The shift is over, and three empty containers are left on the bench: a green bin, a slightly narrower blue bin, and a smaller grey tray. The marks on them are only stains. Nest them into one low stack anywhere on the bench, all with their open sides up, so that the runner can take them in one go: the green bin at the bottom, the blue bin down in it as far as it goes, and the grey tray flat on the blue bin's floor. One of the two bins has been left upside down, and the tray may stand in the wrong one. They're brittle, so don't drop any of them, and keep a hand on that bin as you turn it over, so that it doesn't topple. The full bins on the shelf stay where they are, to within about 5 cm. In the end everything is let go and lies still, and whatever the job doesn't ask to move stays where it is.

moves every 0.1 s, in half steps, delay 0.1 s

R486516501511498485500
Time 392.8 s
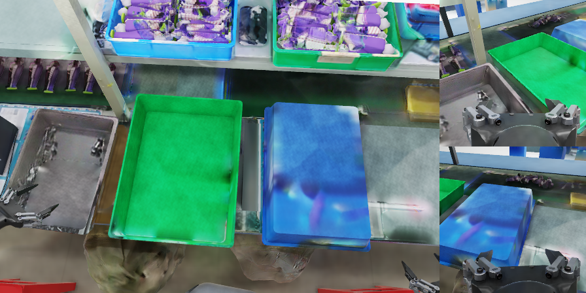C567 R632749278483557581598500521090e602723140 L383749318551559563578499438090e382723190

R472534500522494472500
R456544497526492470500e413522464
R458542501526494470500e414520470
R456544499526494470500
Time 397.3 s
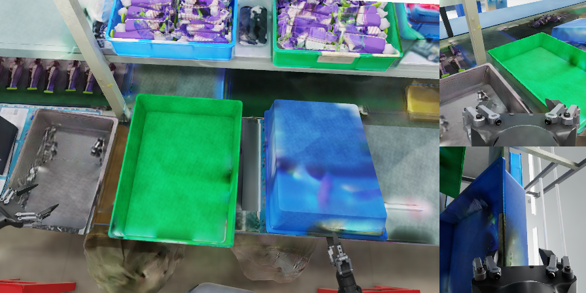C567 R582761298468460586499410457065e584759152 L383749318551559563578499438090e382723190

R499384520510498497476
R500386528508500497469
R498386532508500499479e533500516
R496386534508498499476e542504525
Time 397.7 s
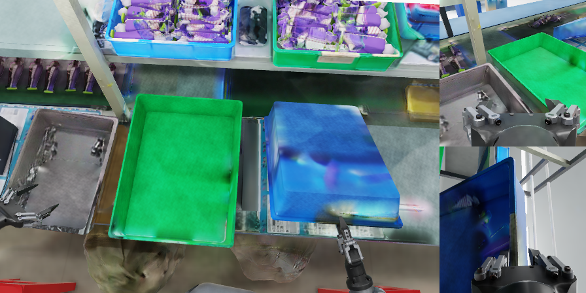C567 R582740304468457584499411454029e587758153 L383749318551559563578499438090e382723190

R497390538506498498484
R499390542502500500482
R499394546498500500485
R497394548492500499487
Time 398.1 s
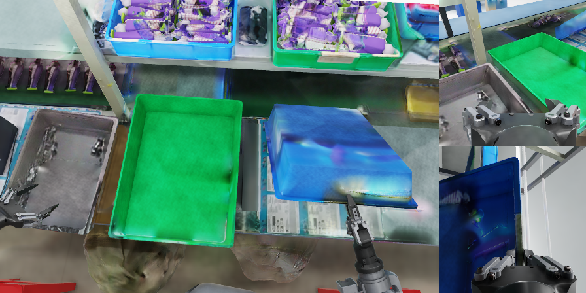C567 R583720313468457584499411454013e597759160 L383749318551559563578499438090e382723190

R499396550486500499488
R497396548482498499488e597472568
R497396548480498497490e608456581
R495396546476498498490
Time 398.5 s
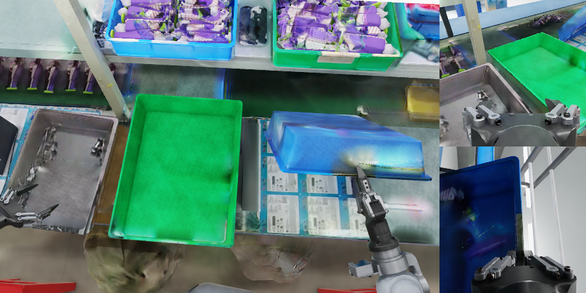C567 R584701325468469590501405468011e614755173 L383749318551559563578499438090e382723190

R497394544474500500490
R497402538470500498490
R500412536468500498490
R506426532466502498490
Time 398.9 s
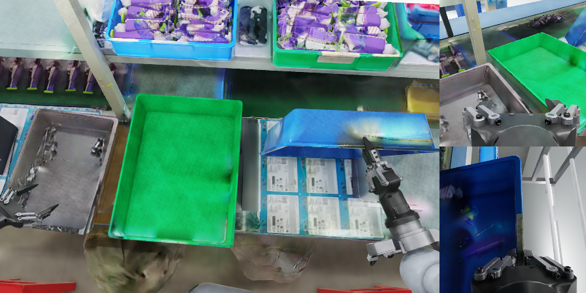C567 R583685335467493594502400493011e635734191 L383749318551559563578499438090e382723190

R508444530460502499490
R510460527458502499490
R516470527458504499490
R516484529458504499490
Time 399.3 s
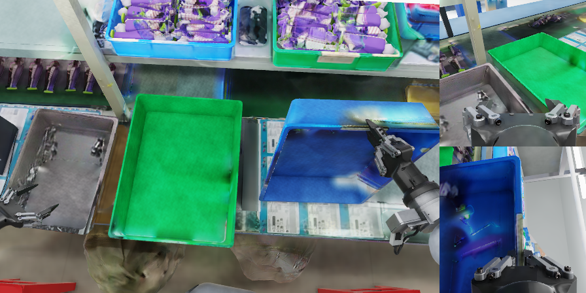C567 R582677340466523591503403526012e644692197 L383749318551559563578499438090e382723190

R514490529458502499490
R513490519476502500490e476424526
R511486511e497488512
R502492504
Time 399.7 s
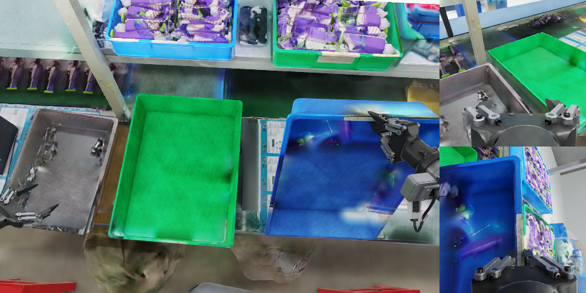C567 R584677344467545583502412548012e639665200 L383749318551559563578499438090e382723190

R500494500
R500492500
R500492500
R500494500
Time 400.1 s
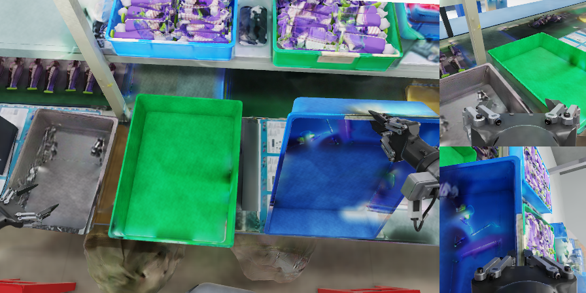C567 R584677344467544583503412548012e639665200 L383749318551559563578499438090e382723190

R502496500
R502496500
hold
hold
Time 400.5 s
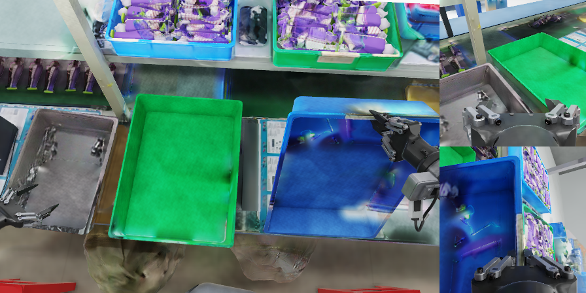C567 R584676344467544584503412547012e639665201 L383749318551559563578499438090e382723190

hold
hold
R501532520480500501490
R501566538458500503490
R508584556454502501490
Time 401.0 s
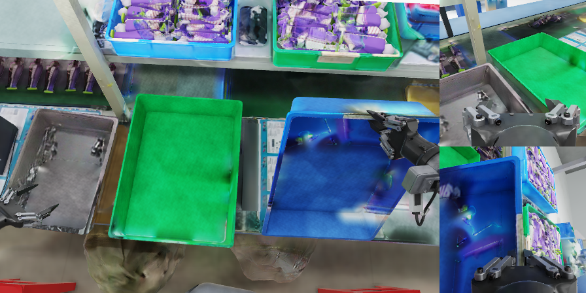C567 R583680346466552578504417556011e636660205 L383749318551559563578499438090e382723190

R510584563460502501490
R510592565464502500490
R509596568466502500490
R508602562470500502490e473502612
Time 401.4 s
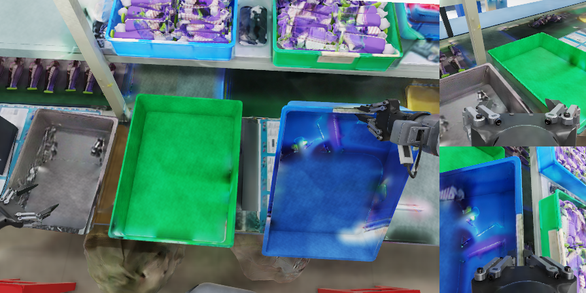C567 R584698359466572561505437577011e627647225 L383749318551559563578499438090e382723190

R508602558476500502490e479520604
R505606552480502501490
R501606546482500501490
R502602552486500501490
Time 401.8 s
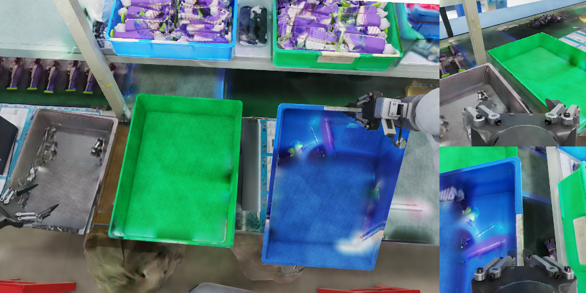C567 R585719370465580548506450587011e622649245 L383749318551559563578499438090e382723190

R506598560488500499490
R505592570492500499490
R507590574
R507592572e473570580
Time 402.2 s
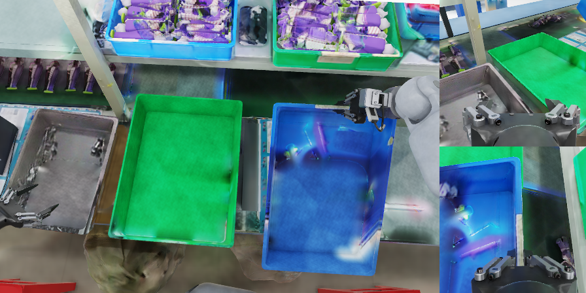C567 R585735381465583543505456590012e617656261 L383749318551559563578499438090e382723190

R507596570498500500487e473578574
R506600564500500500486
R506602560502502500485
R505602552502502500483
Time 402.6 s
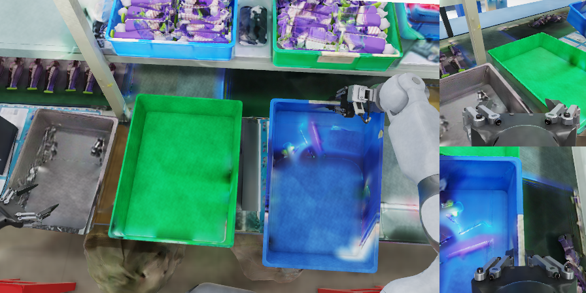C567 R586753395465583542505457590017e611670276 L383749318551559563578499438090e382723190

R503602546502500500482
R503598540502500500481
R502596534502500500480
R502586526502500498479
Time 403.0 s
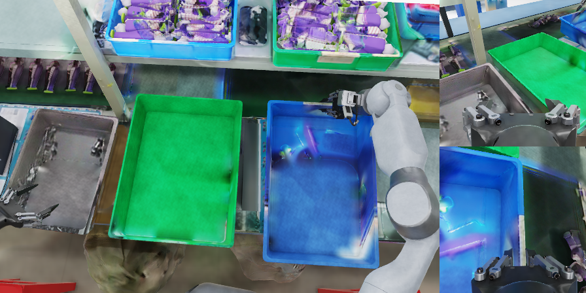C567 R587775406465582544506455589021e603688287 L383749318551559563578499438090e382723190

R501576522
R501560514
R503548510502500500490e479554509
R503538508
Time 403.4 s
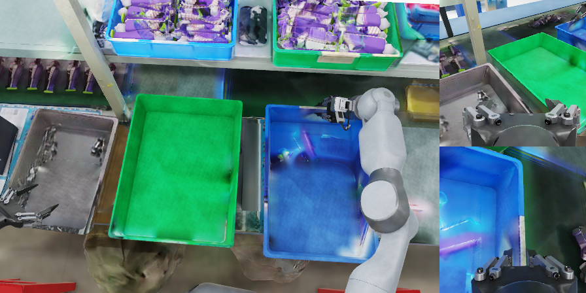C567 R587787410465582545505454589022e596701291 L383749318551559563578499438090e382723190

R498536506
R496522502500500500528
R496510500500500500528
R500500500500500500523
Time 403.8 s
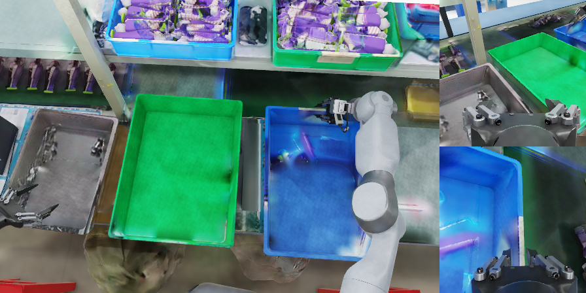C567 R588792412465582546506453588034e593707292 L383749318551559563578499438090e382723190

R500500500500500500508
hold
R500506498
R500508496
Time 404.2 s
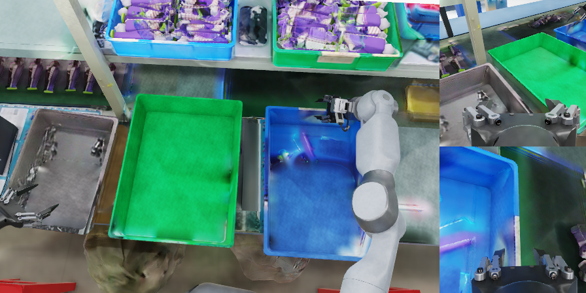C567 R589790413466581547506452587049e593707292 L383749318551559563578499438090e382723190

R496510494
R493510492
R496510494
R500506496
